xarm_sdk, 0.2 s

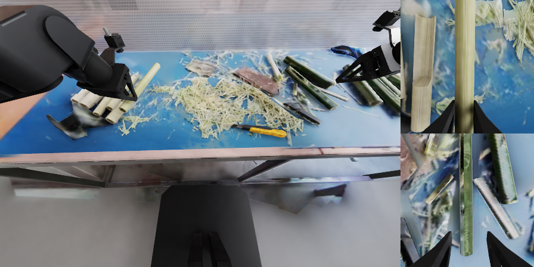R 537 -422 91, 42 11 -90, 26 -96 1, 41. L 477 232 76, 30 -11 -95, -22 -97 5, 21. Base. Camera 219 26 305, 50 0 -86, 0 -100 -1
right.set_servo_cartesian([537.3, -422.5, 91.4, 179.5, -25.5, 15.5])
right.set_gripper_position(353)
left.set_servo_cartesian([477.3, 231.7, 75.8, 177.2, -18.5, -12.0])
left.set_gripper_position(175)
base.move(0.0, 0.0, 0.0)

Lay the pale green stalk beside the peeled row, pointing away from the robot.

right.set_servo_cartesian([537.1, -422.1, 91.3, 179.8, -25.4, 15.4])
right.set_gripper_position(361)
left.set_servo_cartesian([493.8, 233.1, 75.0, 178.1, -18.9, -8.2])
left.set_gripper_position(0)
